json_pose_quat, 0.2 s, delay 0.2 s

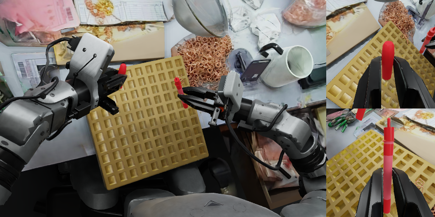R 243 -30 271, 34 84 -42, 87 -45 -21, 10. L 273 104 297, 39 -72 -57, -57 -68 47, 13. Camera 164 206 856, 8 -31 -95, -4 -95 31
{"right": {"position": [0.243, -0.030, 0.271], "rotation": [0.351, -0.748, -0.388, -0.408], "gripper": 0.010}, "left": {"position": [0.273, 0.104, 0.297], "rotation": [0.346, 0.862, -0.206, 0.307], "gripper": 0.013}}

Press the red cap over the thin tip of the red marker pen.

{"right": {"position": [0.245, -0.036, 0.268], "rotation": [0.330, -0.742, -0.417, -0.409], "gripper": 0.000}, "left": {"position": [0.275, 0.089, 0.311], "rotation": [0.392, 0.818, -0.167, 0.387], "gripper": 0.000}}
